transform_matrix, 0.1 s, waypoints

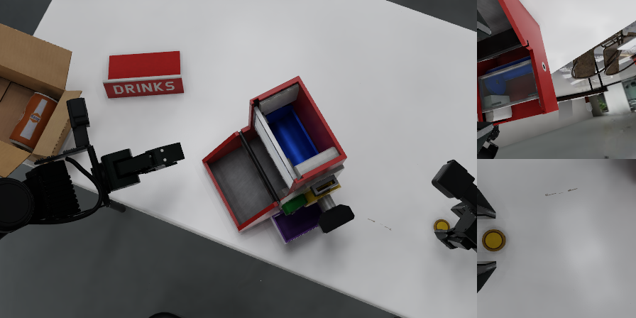R 512 -220 53, 5 21 -98, 97 -24 0, 48. L 396 256 181, 70 -70 -16, -5 -27 96, 88. Camera 217 66 1075, 23 11 -97, 42 -91 0
right matrix: 0.237 0.970 0.054 0.512 0.948 -0.243 0.206 -0.220 0.213 0.003 -0.977 0.053; gripper: 0.048
left matrix: 0.715 -0.047 0.698 0.396 0.663 -0.272 -0.697 0.256 0.222 0.961 -0.163 0.181; gripper: 0.088

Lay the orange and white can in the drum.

right matrix: 0.240 0.969 0.055 0.513 0.947 -0.246 0.208 -0.219 0.215 0.002 -0.977 0.053; gripper: 0.047
left matrix: 0.711 -0.047 0.701 0.387 0.668 -0.264 -0.696 0.277 0.218 0.963 -0.157 0.191; gripper: 0.084
